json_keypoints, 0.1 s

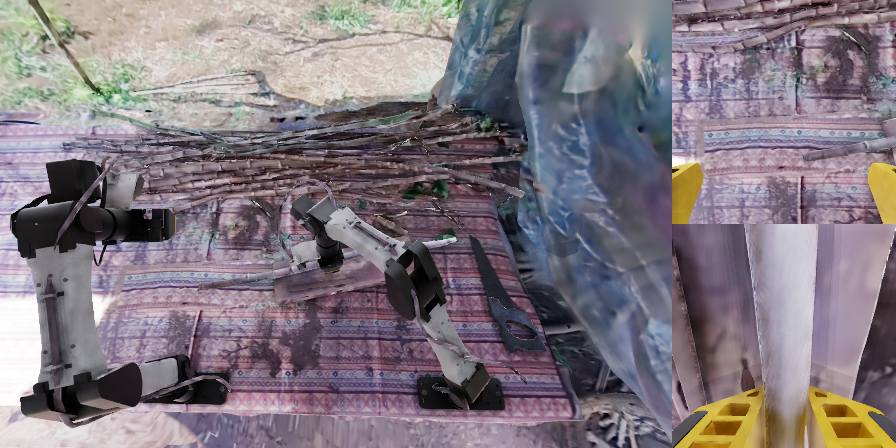R 320 -6 43, -2 -4 -100, 96 27 -3, 18. L 276 377 308, 52 0 -86, 2 -100 1, 94. Camera -95 -19 957, 51 0 -86, 2 -100 1
{"right": {"points": [322.2, -1.9, 163.3, 301.7, -11.5, 43.9, 338.3, -1.4, 42.9]}, "left": {"points": [214.0, 376.9, 410.9, 277.3, 319.7, 309.0, 275.1, 433.7, 307.5]}}

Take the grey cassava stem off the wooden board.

{"right": {"points": [322.3, -1.1, 175.4, 307.7, -7.1, 55.6, 335.6, 0.6, 55.3]}, "left": {"points": [214.0, 376.9, 410.9, 277.3, 319.7, 309.1, 275.1, 433.7, 307.6]}}
